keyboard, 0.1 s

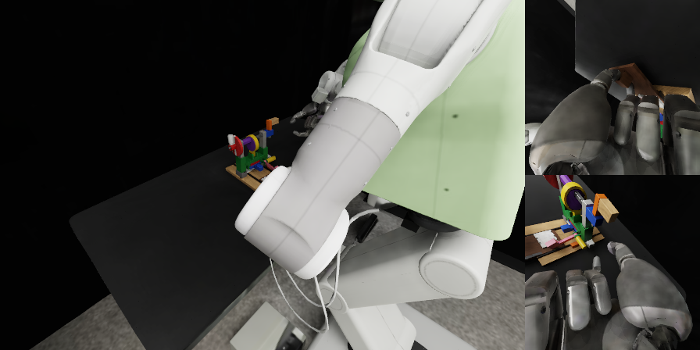R 125 402 907, -95 31 -9, -31 -85 42, 29, tips -46 -77 197, -44 -114 198, -24 -79 96, -4 -83 91, 16 -88 80. L 108 529 655, 38 85 35, -69 0 73, 23, tips -43 78 196, -43 111 196, -25 76 99, -5 79 94, 14 82 85. Camera 564, 0 57 82, 100 0 0

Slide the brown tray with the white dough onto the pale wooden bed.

R> z2 L> a3 w3 x23
